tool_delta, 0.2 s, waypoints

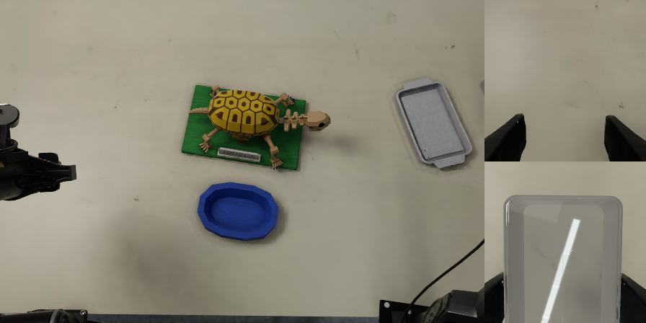R 516 801 408, -6 96 28, 97 -1 24, 77. L -313 671 222, -1 92 40, 100 -1 4, 58. Camera 865, -1 94 33, 100 1 0

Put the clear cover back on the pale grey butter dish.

R507500473501499500491 L500500500500500500501
